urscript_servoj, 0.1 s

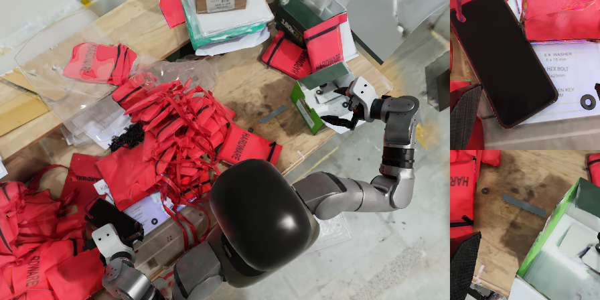R joints 29 -53 -65 -8 27 37 82, 165 -345 181, 70 40 -59, 48 -88 -2, 82. L joints 18 37 51 -48 -25 87 -40, 178 297 87, 64 -5 -76, -3 -100 4, 82. Camera 24 53 876, 25 -13 -96, -52 -86 -2
servoj([0.5057, -0.9234, -1.1266, -0.1377, 0.4753, 0.6399, 1.4367]) # right
rq_move(0) # right
servoj([0.3146, 0.6386, 0.8896, -0.8348, -0.4411, 1.5103, -0.7015]) # left
rq_move(0) # left

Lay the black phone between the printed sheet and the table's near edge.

servoj([0.2857, 0.6326, 0.8387, -0.8090, -0.4182, 1.5317, -0.6471]) # left
